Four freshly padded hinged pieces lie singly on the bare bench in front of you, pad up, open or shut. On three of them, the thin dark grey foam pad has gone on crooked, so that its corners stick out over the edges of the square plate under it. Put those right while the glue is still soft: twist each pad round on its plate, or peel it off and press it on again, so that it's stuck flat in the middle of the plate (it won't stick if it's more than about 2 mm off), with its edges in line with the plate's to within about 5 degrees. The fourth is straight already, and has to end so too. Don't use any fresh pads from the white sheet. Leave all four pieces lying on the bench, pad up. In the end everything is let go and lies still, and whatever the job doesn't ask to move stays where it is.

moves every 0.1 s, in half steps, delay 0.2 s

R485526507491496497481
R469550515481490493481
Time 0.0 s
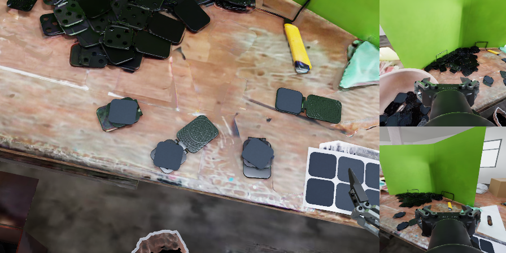C566 R584655314485524596599501515101e581662155 L398658364538559571587503451101e354614222

R469548517481490493486e573454515
R471550515481492493477e583444518
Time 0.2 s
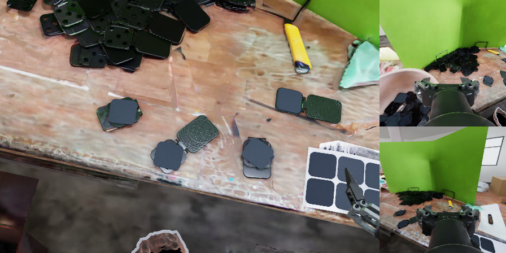C566 R582659315484529594599501517092e584661156 L398658364538559571587503451101e354614222

R466564513477490492481
R471556511481490493486
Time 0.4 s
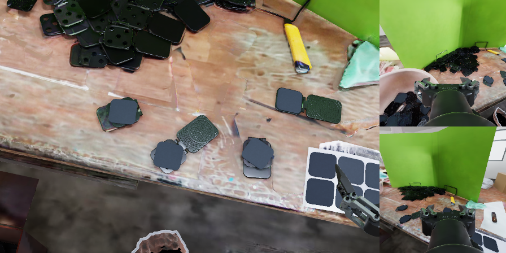C566 R579663317482535592598499520081e591657158 L398658364538559571587503451101e354614222

R472550513481490493477e570450542
R469560515477490492480e585436555
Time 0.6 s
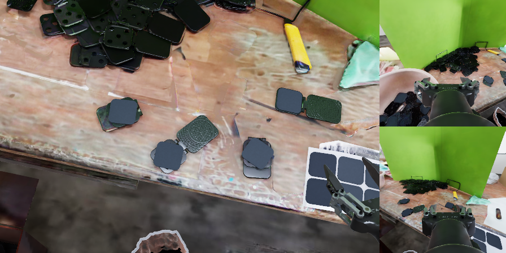C566 R575670318480543588597498523067e598653161 L398658364538559571587503451101e354614222

R473556510481490493486
R475556510481490493478
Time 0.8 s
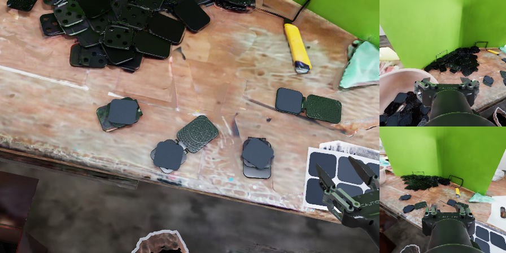C566 R572675319478549584596498526055e605649165 L398658364538559571587503451101e354614222

R474564514477490492481e568440579
R478550515481492493486e566428576
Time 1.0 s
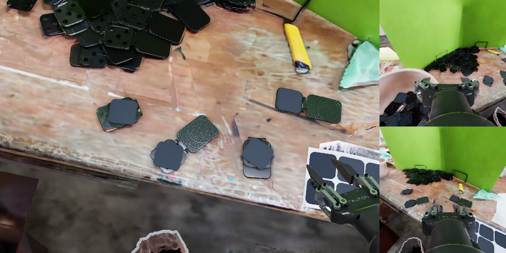C566 R569681320476555580595498530044e611644171 L398658364538559571587503451101e354614222

R481556510482490491492
R477558511481490493495
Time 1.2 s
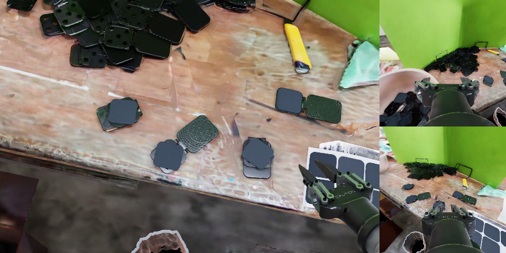C566 R566687321475561575594498533030e617639179 L398658364538559571587503451101e354614222

R481552510481492493500e527476575
R490526509491496497500e521468550
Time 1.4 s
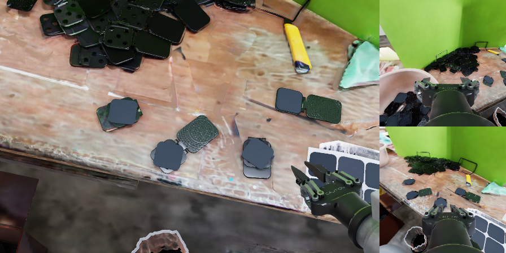C566 R564693322474567570593498537026e622634186 L398658364538559571587503451101e354614222

R497522509493496495500
R492528506491496497500
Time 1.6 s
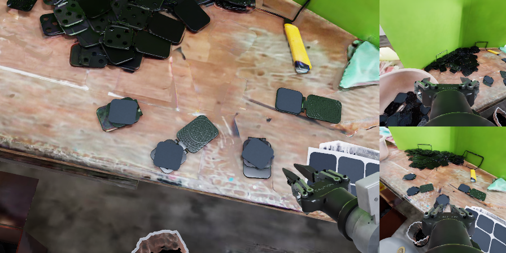C566 R562697323473571565592499539024e624632192 L398658364538559571587503451101e354614222

R489524507492496497500e509488539
R495520507492496497500e513476536
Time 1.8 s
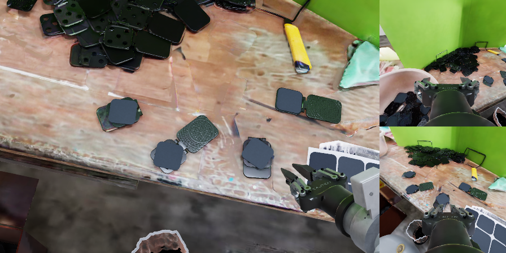C566 R561700323474573563591498541024e625631196 L398658364538559571587503451101e354614222

R498518506494498498500
R499514504495498496500
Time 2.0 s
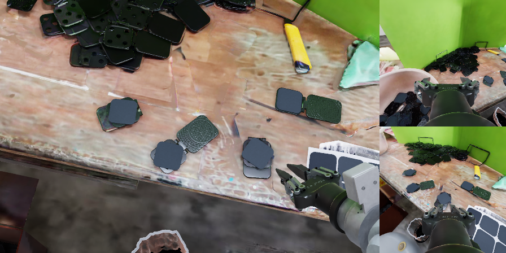C566 R560702324473575561591499542024e625631199 L398658364538559571587503451101e354614222

R495514502e506486525
R497512503494498498500
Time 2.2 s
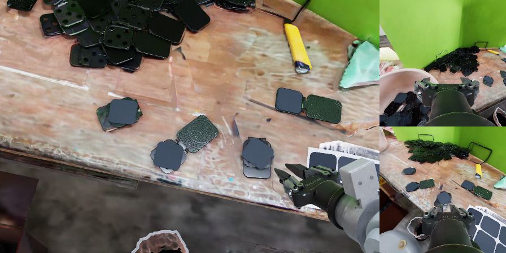C566 R560704324473577558590499543024e626630202 L398658364538559571587503451101e354614222

R499514504494498498500
R501508504
